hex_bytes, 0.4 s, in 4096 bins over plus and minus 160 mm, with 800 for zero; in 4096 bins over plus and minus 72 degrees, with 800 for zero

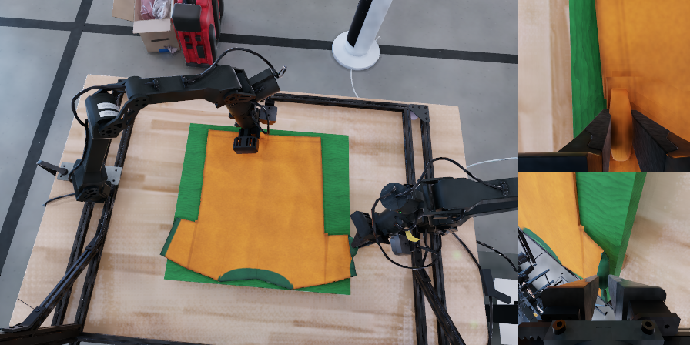R 253 856 136, -59 70 -40, 76 65 1, 11. L 5 862 438, 30 95 -4, -10 -1 -99, 12. Camera 971, 1 94 35, 100 -1 0

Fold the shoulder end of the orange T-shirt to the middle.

800800800800800800FFF8427ED7097D77EC7DD7B6
